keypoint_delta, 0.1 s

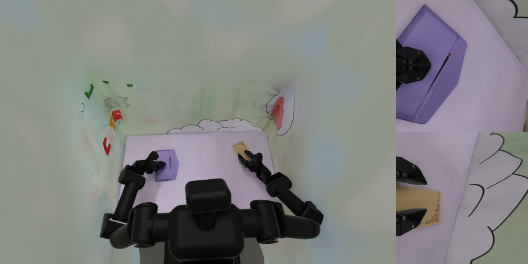R 302 1362 587, -41 47 78, 89 1 46, 45. L -226 1383 516, 52 76 38, 58 1 -81, 0. Camera 1410, 0 88 48, 100 0 0

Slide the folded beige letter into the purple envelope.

R504502498507500507501500500 L500503498500500500500500500
